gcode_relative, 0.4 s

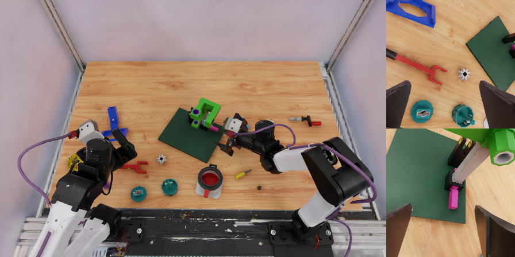R 330 -60 94, 50 83 -26, 84 -39 38, 83. L 205 274 189, 82 8 -57, 34 -86 37, 88. Camera -172 22 954, 52 2 -86, 1 -100 -2

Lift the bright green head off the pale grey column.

T1 G91 G1 X-38.4 Y10.8 Z50.6 A-14.8 B-27.9 C5.0 S83.9
